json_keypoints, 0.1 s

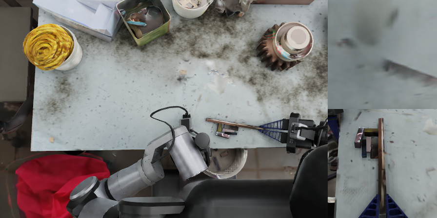R 195 -139 11, 15 83 -54, 99 -17 1, 11. L 110 72 -59, -3 -23 -97, 9 -97 23, 2. Camera 154 206 841, 13 -3 -99, 0 -100 3
{"right": {"points": [177.5, -238.7, 76.4, 180.1, -136.8, 11.2, 210.3, -142.0, 11.5]}, "left": {"points": [113.5, 99.7, 57.5, 111.0, 61.1, -56.7, 109.1, 82.4, -61.7]}}

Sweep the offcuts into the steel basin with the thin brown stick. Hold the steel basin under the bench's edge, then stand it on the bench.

{"right": {"points": [146.0, -232.7, 77.0, 151.1, -131.9, 11.3, 170.9, -134.9, 11.3]}, "left": {"points": [113.7, 99.7, 57.5, 111.1, 62.1, -56.9, 109.3, 81.5, -61.5]}}
